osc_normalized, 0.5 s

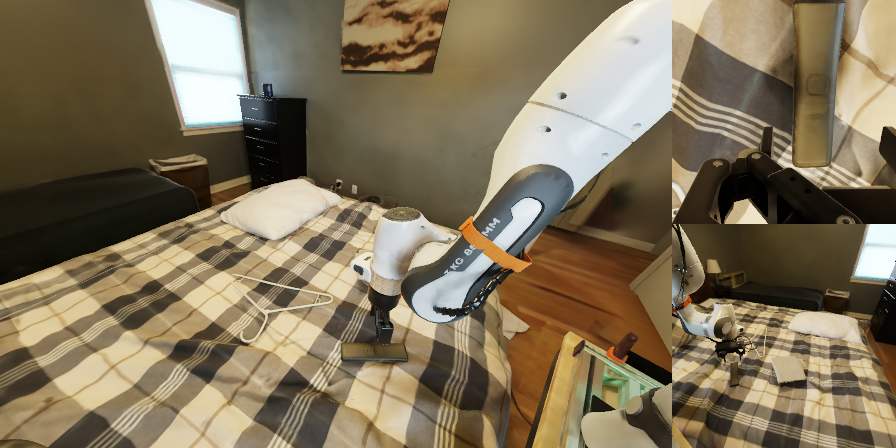R 446 160 112, -3 0 -100, -78 62 3, 80. Camera 262 488 641, 65 -56 -52, -63 -77 6

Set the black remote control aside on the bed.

[0.004, 0.000, 0.000, 0.000, -0.006, 0.008, -0.82]
